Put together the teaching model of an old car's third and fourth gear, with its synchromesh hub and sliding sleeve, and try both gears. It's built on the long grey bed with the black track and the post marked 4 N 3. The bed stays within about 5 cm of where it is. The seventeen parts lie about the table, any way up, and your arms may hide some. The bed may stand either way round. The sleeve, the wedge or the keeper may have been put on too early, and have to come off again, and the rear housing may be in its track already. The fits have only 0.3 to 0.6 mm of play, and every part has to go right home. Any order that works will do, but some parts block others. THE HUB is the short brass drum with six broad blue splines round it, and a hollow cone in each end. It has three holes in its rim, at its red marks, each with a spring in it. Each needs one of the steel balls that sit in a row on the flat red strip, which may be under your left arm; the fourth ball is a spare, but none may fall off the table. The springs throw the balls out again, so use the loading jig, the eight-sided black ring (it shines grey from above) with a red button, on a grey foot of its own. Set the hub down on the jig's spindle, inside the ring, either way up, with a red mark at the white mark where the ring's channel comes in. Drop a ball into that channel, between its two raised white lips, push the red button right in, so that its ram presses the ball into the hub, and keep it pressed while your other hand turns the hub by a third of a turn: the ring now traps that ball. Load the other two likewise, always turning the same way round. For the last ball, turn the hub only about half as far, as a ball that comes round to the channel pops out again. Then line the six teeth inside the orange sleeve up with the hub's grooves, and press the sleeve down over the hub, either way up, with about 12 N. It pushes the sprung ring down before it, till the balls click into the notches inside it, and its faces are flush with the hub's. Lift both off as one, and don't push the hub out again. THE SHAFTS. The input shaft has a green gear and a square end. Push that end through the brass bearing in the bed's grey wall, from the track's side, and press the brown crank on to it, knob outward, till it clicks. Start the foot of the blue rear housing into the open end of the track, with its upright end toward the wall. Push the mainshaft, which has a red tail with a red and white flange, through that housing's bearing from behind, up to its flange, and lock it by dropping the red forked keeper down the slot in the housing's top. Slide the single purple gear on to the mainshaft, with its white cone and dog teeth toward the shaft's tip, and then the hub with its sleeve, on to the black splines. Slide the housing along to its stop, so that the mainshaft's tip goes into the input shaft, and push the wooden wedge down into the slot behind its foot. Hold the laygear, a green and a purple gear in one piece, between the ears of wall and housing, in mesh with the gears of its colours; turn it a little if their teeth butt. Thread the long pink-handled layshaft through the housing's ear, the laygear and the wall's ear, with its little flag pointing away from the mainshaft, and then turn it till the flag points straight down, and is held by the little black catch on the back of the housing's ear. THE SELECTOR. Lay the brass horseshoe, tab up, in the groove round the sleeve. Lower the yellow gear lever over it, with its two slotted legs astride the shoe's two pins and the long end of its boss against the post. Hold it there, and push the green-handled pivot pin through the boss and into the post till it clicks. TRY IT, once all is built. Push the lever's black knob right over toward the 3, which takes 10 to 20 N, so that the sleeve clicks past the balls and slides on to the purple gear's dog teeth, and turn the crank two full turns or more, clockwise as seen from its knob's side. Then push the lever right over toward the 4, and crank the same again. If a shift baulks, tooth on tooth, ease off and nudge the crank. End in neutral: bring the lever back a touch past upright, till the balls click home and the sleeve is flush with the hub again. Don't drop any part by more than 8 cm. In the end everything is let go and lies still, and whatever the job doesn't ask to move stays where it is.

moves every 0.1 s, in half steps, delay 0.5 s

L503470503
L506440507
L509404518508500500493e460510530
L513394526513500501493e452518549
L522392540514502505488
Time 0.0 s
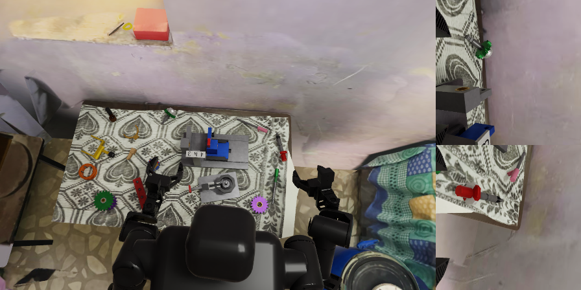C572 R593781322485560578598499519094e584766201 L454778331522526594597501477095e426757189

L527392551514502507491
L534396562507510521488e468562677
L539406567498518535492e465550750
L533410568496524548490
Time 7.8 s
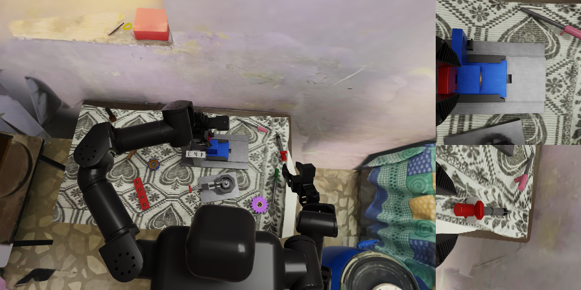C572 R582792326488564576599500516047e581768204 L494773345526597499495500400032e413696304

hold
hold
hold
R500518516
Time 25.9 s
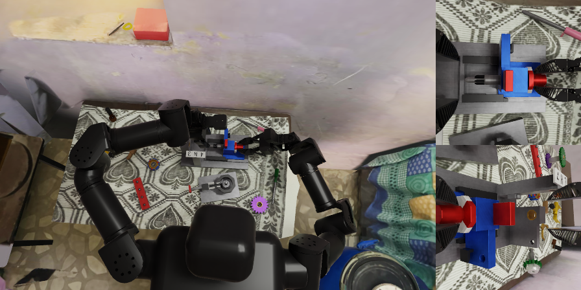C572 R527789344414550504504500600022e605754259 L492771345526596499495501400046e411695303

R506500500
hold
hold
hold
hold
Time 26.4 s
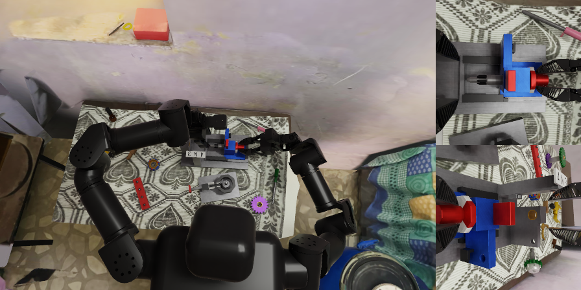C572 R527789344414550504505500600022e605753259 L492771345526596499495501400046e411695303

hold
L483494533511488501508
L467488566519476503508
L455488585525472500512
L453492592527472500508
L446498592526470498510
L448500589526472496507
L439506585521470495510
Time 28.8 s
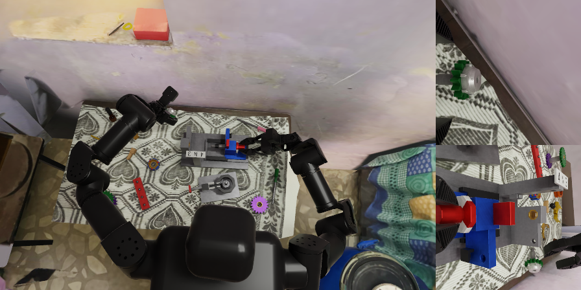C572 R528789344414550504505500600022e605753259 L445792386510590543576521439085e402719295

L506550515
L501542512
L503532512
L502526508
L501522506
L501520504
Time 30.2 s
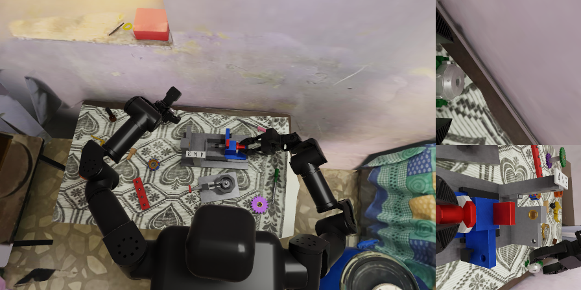C572 R528789344414550504505500600022e605753259 L447804393511589544577520440085e408724298

L498502499500500500460
L498502499500500500460
L500502500500500500460
L500502500500500500460
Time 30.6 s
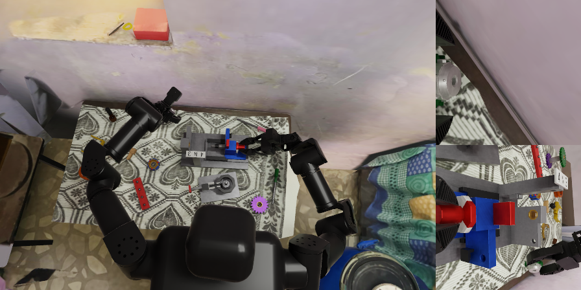C572 R528789344414550504505500600022e605753259 L447805393512589544577520439063e409724298

hold
hold
hold
hold
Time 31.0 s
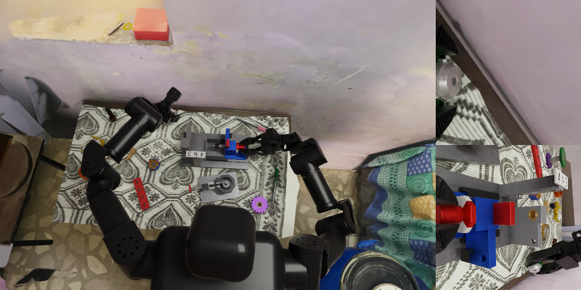C572 R528789344414550504505500600022e605753259 L447805393512589544577520439061e408724298

L502480500
L504460499
L511432493497504503490
L518412491497508503490
L537404474487518507490
L547406457481528513490
L563414447477536516490
L565428437473540517490
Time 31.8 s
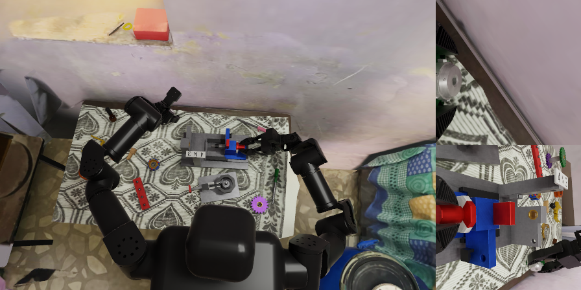C572 R528789344414550504505500600022e605753259 L447801391511590541577519438061e409721299

L567448428469542518490
L565458428469544516490
L566474426466546513490
L566482426465546509490
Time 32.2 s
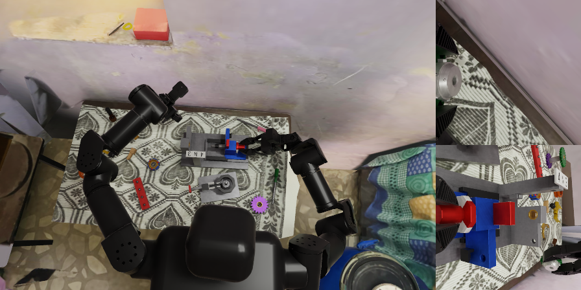C572 R528789344414550504505500600022e605753259 L457785381511596525563513424061e412709303

L564498426466544504490
L563506429467542502490
L548512443473534500490
L537514458479526499490
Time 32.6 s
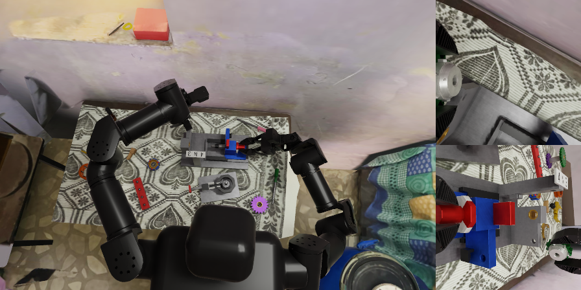C572 R528789344414550504505500600022e605753259 L472778365506600497535495406061e423696308

L527524469484518500490
L527532469485514499490
L516520482494508500490
L503506497
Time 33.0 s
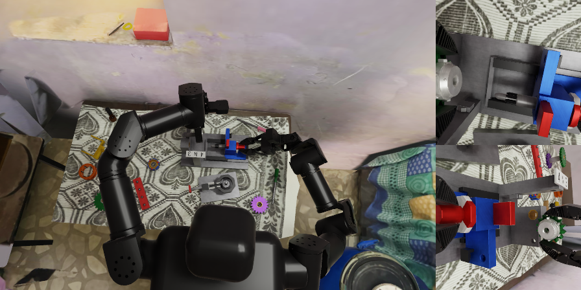C572 R528789344414550504505500600022e605753259 L485779349501596472506472404061e434692310

L501496504
L500496502
L500496502
L500496502
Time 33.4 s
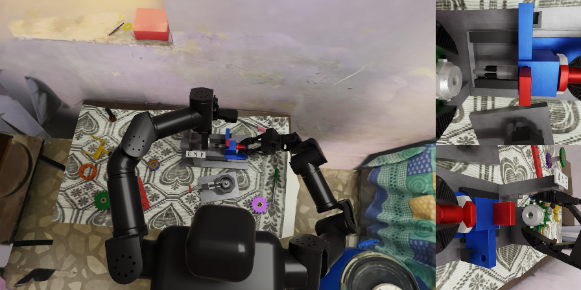C572 R528789344414550504505500600022e605753259 L490784343498593463496463407061e440694311

L500496502
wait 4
L500514500
L500528500500498498490
L500536498
L500536498
L498532499
L498528499
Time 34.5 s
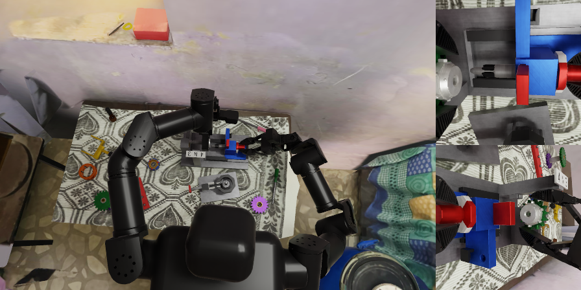C572 R528789344414550504505500600022e605753259 L490784344498593464496464407061e440695311

L489516499
L484508500e481516499
L476504502e477514498
L476504502
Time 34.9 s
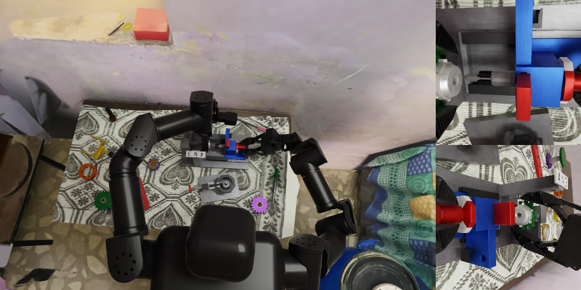C572 R528789344414550504505500600022e605753259 L490791344499593463497463407061e440698312

L478502503
L486502501
L489504499
L491502498
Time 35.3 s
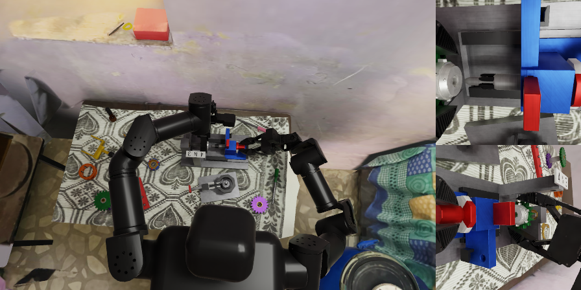C572 R528789344414550504505500600022e605753259 L488792344499593463496463407061e438700311

L491500496
L492498500
L492498502
L494500501
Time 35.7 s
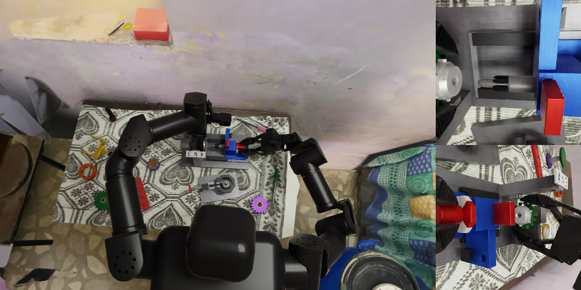C572 R528789344414550504505500600022e605753259 L484793344500593463497463407061e435701311

L496502501
L496502501
L492502502
L492502502
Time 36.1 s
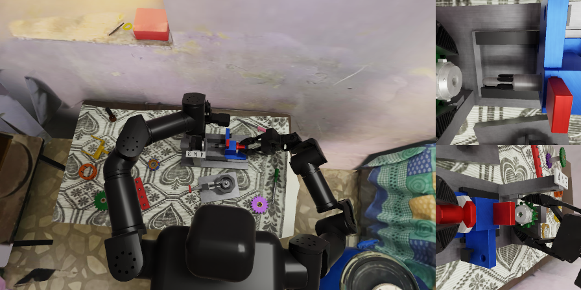C572 R528789344414550504505500600022e605753259 L483792344499593463496463407061e434701311

L494502501e496510499
hold
hold
hold
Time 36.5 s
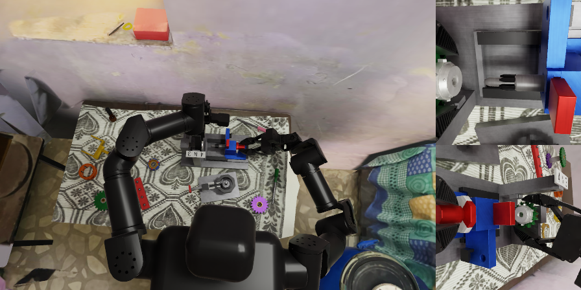C572 R528789344414550504505500600022e605753259 L482792344499593463496463407061e433701311

hold
L492500500
L486500501
L482500502
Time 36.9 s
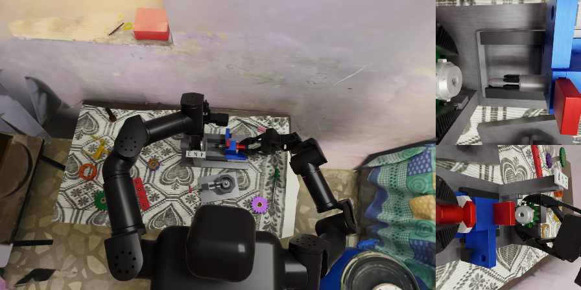C572 R528789344414550504505500600022e605753259 L482793344499593463496463407061e432702311

L488500501
L488500501
L486500501
L482500502
L484500504
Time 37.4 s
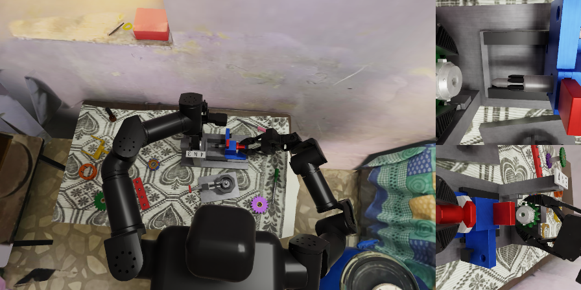C572 R528789344414550504505500600022e605753259 L480793344500593463496463407061e431701310

L490500502
L496500501
hold
hold
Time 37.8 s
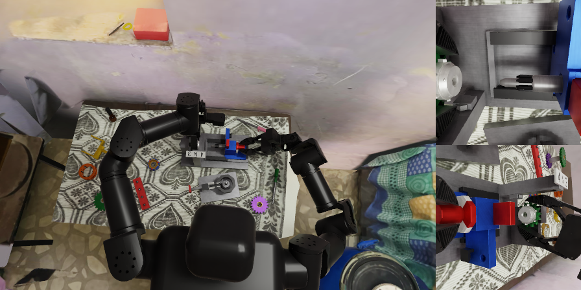C572 R528789344414550504505500600022e605753259 L478793344500593463496463407061e429701310

hold
hold
R500500500500500500520 L499500502500498500514
R500500500500500500520 L499500502500498500510
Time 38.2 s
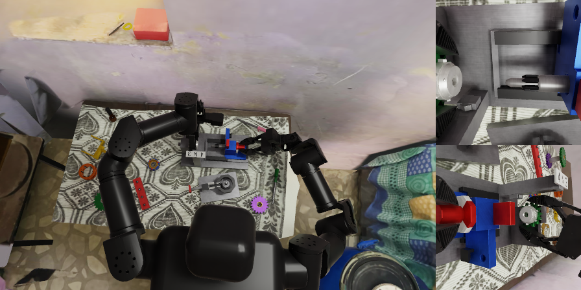C572 R528789344414550504505500600022e605753259 L477793344499593463496463407061e429701310

R500502500500500500518 L498500500500500500509
R498502499500500500508
hold
hold
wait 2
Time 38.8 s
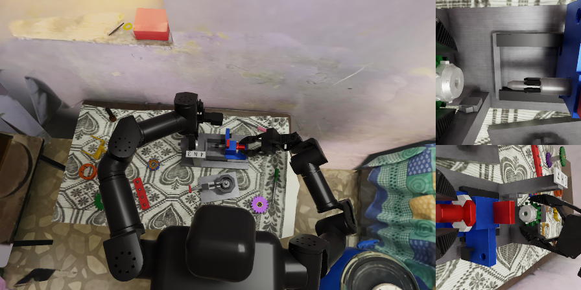C572 R528789344414550504505500600039e605753259 L476792345499593463497463407070e428701310

R520490497 L502476508
R542476496 L502454518
R550478484500500500505 L491442529508506498500
R542488469502500500505 L478442528516512496500
R537508439500498500515 L459454533527522493500
R536516421500496500513 L448466540537534491500
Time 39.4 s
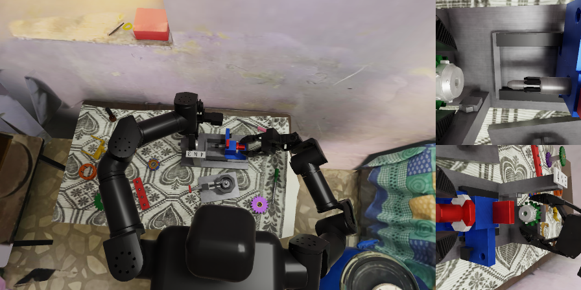C572 R529788344414550504505500600041e607753258 L476791344499593462496462408070e428700310

R537524406500496500520 L438478532537540493500
R538524402500494500515 L436484526538542495500
R539526400500494500521 L432492507532544496500
R538526402500496500515 L425496490527548500500e405506433
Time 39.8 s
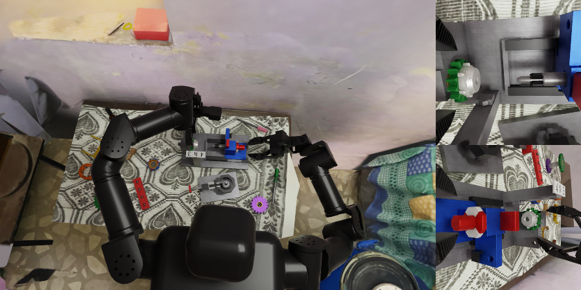C572 R538786337414550504504500600047e613750251 L473781351499596473487473405070e421694307

R539526400500494500520 L421504462517550502500e407516424
R539526400498494499515e524460430 L421512439509550502500
R539526402498496499514e519458436 L430520425500546502505
R539526400500496500508 L437524419494540501505
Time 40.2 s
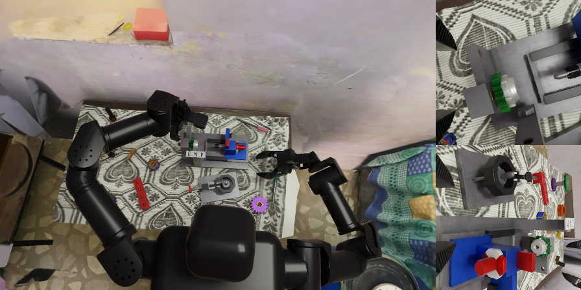C572 R544790321413550501501499600067e620746238 L461777357499600497461497408070e406690299

R536524411 L442532417490536502500
R530522422498498500500 L445538419488534503500
R519512458 L457548434490526500500
R509506487 L468554452492518500500
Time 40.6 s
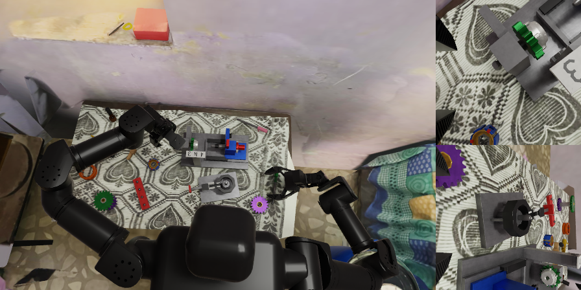C572 R553795299413550497497499600090e626736223 L444779347500600508428506431071e387693283

R503500503 L481536474496508501500
L491514490e496514493
hold
hold
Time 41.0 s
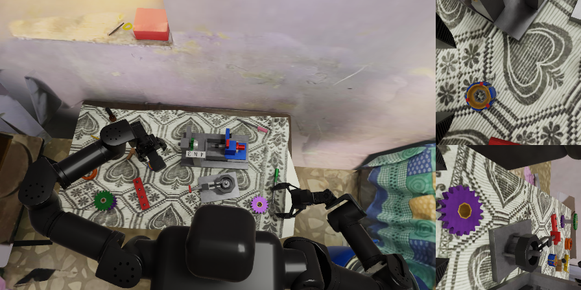C572 R558799284413549495495500600094e628730215 L433786331500600502413501450075e380696272

hold
hold
hold
hold
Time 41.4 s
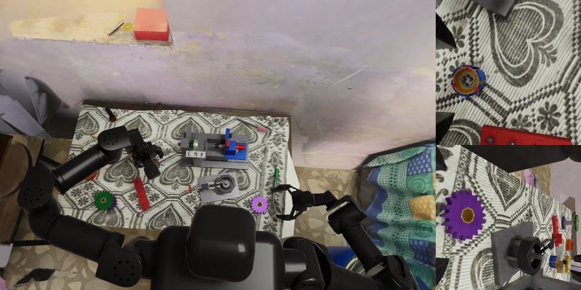C572 R558799284413549496495500600094e628729214 L431791328500600500412500453075e378699270

R481512499
R465520498
R458520496
R475508498
R479506499
R477510499
R475510498
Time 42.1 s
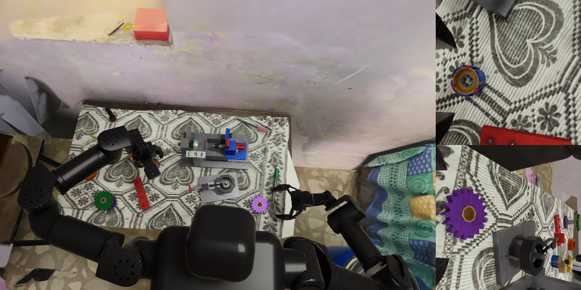C572 R555801284414550496495500600094e627731215 L431791328500600500412500453075e378699270

R481506499
R485504499
R490504500
R490504500
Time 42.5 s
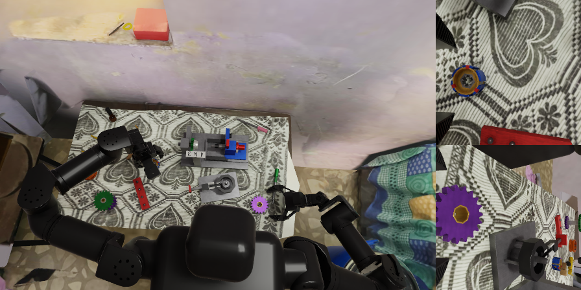C572 R551804284413550496495499600094e626734215 L431791328500600500412500453075e378699270

R487504499
R487506499
R487504499
R494502500500500500460
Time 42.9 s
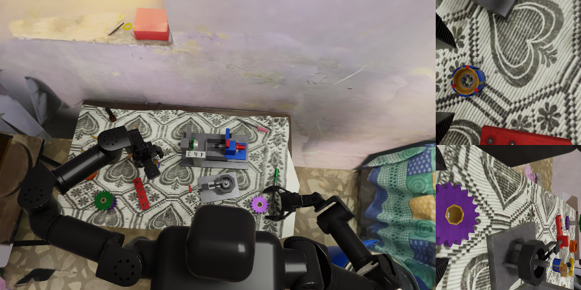C572 R548805284413550496495499600094e625736215 L431791328500600500412500453075e378699270

R496498499500500500460
R498498500500500500460
R498500500500500500460
R500498498500500500460
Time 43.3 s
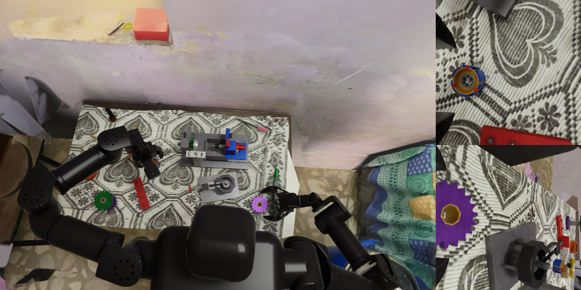C572 R546806284413550496495499600094e624738215 L431791328500600500412500453075e378699270

R500498498500500500460
hold
hold
hold
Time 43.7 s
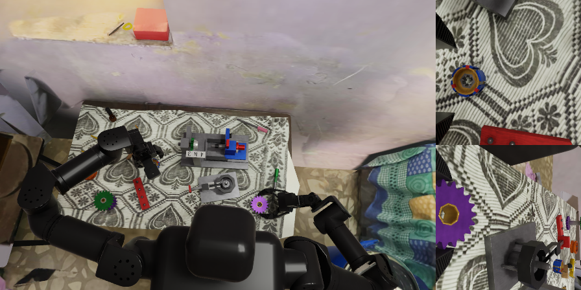C572 R546806284413550496495499600077e624738215 L431791328500600500412500453075e378699270

hold
R500476502
R500454502
R493426512510496498490
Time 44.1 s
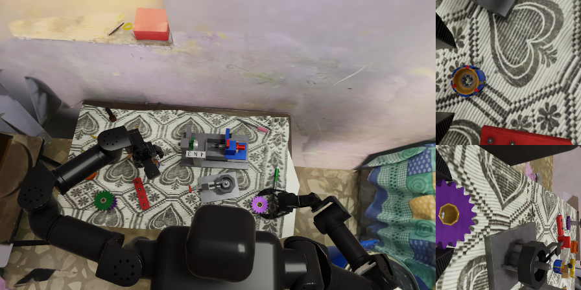C572 R546806283414550496495500600077e625736215 L431791328500600500412500453075e378699270

R483412516516492498490
R472404530534482496490
R468408537548474492490
R464416544556470492490
R463428548558470492490e497522536
R461444549556470492490e488536544
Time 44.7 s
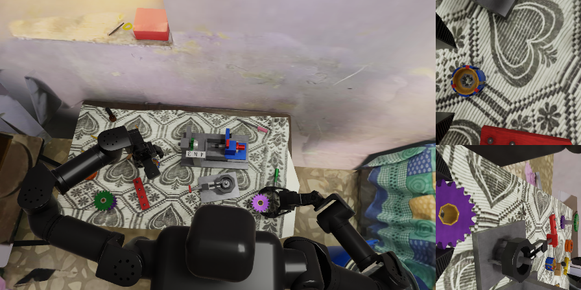C572 R544793286414551497493494600077e628730216 L431791328500600500412500453075e378699270

R459450549554468493490
R459458551553466491490
R460462553553468491490
R460466553553466491490
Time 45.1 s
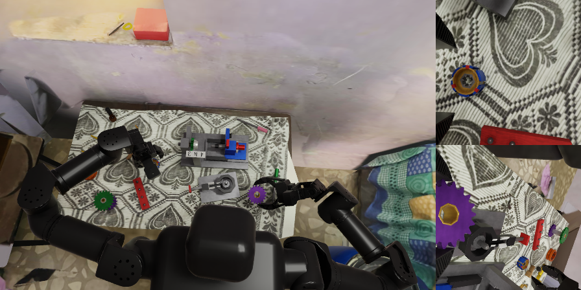C572 R538778294418557500472461588077e629729222 L431791328500600500412500453075e378699270

R462470553553466489490
R460474555550466487490
R460476553549464488490
R460480553549462488490
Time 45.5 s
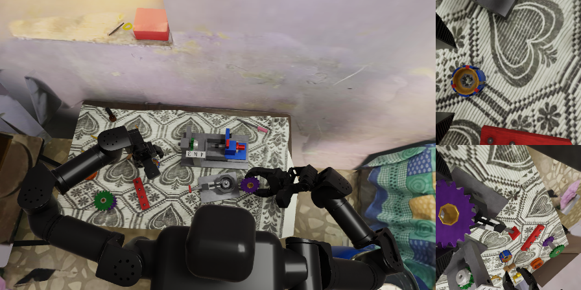C572 R530770303422562504451435558077e625737234 L431791328500600500412500453075e378699270

R462482553548462486490
R462486553548462484490
R460486553546462485490
R460488553544460485490
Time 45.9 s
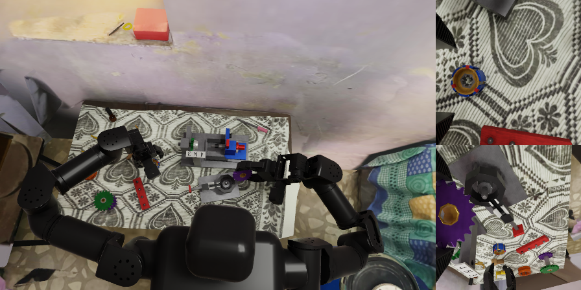C572 R522765313426567508434426516077e617744250 L431791328500600500412500453075e378699270

R460490553545460483490
R460492553543460483490
R459492549541458484490
R459496551541458482490
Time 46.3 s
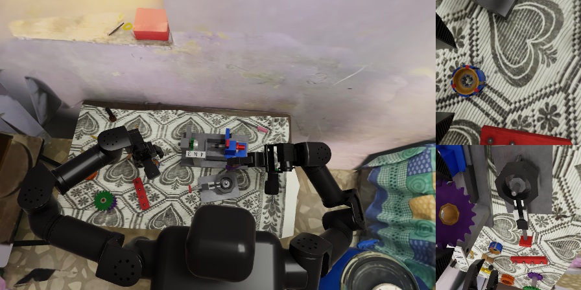C572 R515763322432572512428436473077e606745268 L431791328500600500412500453075e378699270

R459494551541458482490e484430553
R464496552544454479490e501422545
R459500551548448476490e508410541
R458504554549442471490e510392541
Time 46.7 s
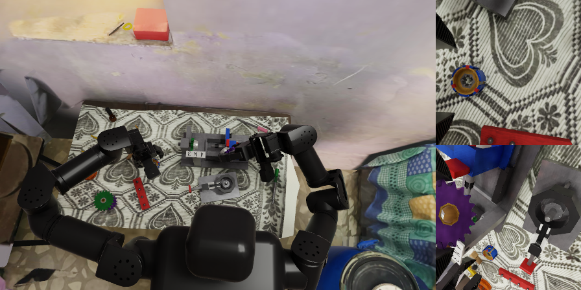C572 R507764332438577515435461435077e594740283 L431791328500600500412500453075e378699270

R458508554550438469490e504386540
R463520550548440468490e492400533
R471530542540450470490
R478560518524470482490
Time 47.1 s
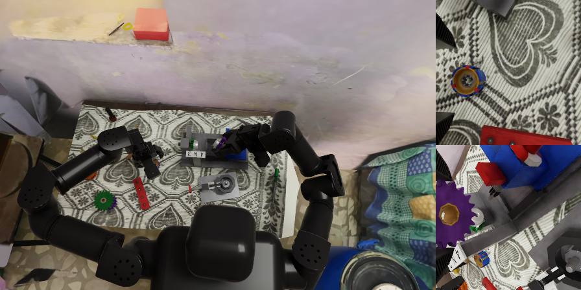C572 R500764342441579519451484414077e589729292 L431791328500600500412500453075e378699270

R485586498512486491490
R495596479501496496490
R497584470
R500566475
